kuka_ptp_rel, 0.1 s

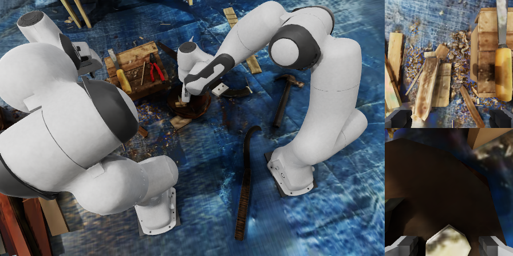R joints 17 34 20 -119 -16 149 23, 458 46 60, -4 3 -100, 94 -35 -5, 59. L joints 10 -9 10 -136 1 131 53, 460 468 297, 6 1 -100, 18 -98 0, 75. Camera -132 171 970, 39 -9 -92, -25 -97 0

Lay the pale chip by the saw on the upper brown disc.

R: PTP_REL {A1 0.05, A2 0.33, A3 -0.11, A4 0.26, A5 -0.14, A6 0.10, A7 -0.01}
R: GRIP(59.6)
L: GRIP(78.0)
